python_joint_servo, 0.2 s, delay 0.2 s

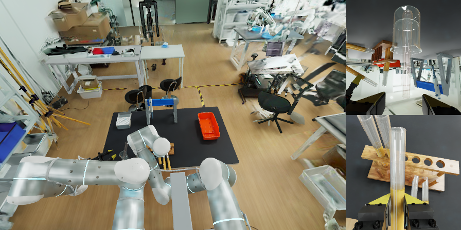R joints 44 83 -51 103 -42 201 -75, 537 98 159, 43 12 -89, 17 -98 -5, 18. L joints 109 93 68 108 -36 19 -108, 553 446 160, 57 -81 -14, 82 57 0, 44. Camera -112 23 1243, 69 -5 -72, -8 -100 -1
right.servo_j([0.760, 1.453, -0.883, 1.804, -0.724, 3.513, -1.301])
right.gripper.move(0.018)
left.servo_j([1.908, 1.625, 1.186, 1.887, -0.623, 0.327, -1.892])
left.gripper.move(0.044)

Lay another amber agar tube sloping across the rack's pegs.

right.servo_j([0.848, 1.397, -0.669, 1.515, -0.707, 3.619, -1.172])
right.gripper.move(0.000)
left.gripper.move(0.045)
